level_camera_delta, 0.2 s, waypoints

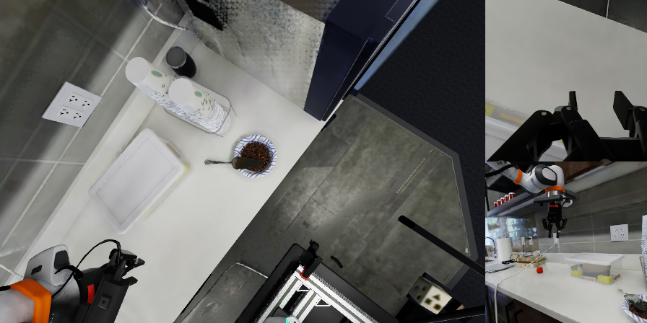R -360 471 -240, 8 99 -15, -35 -11 -93, 43. Camera 758, -19 98 6, 98 19 0

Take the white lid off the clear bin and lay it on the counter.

R474513532504471503501
